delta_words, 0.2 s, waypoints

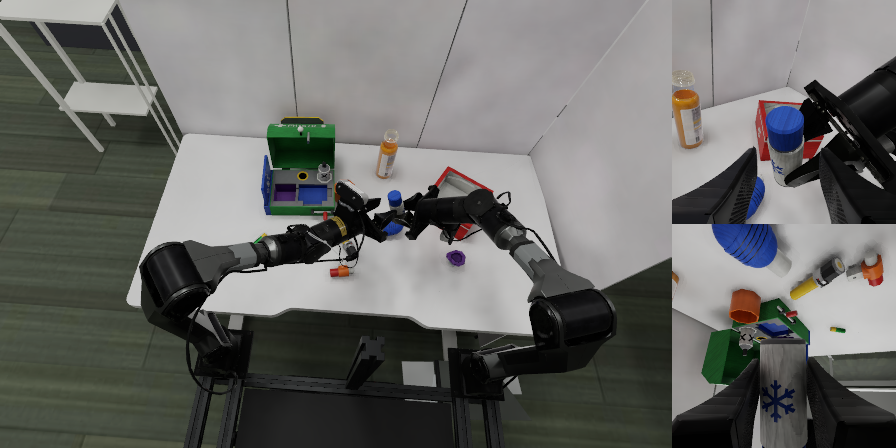R 171 762 445, -60 71 37, -48 5 -88, 33. L 123 712 427, 78 28 55, 62 -24 -75, 45. Camera 961, 2 88 48, 100 -2 0

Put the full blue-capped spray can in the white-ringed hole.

R left 3 up 5 tipaway 1 ccw 1 tipleft 1 close 33 L right 0 tipaway 0 open 1
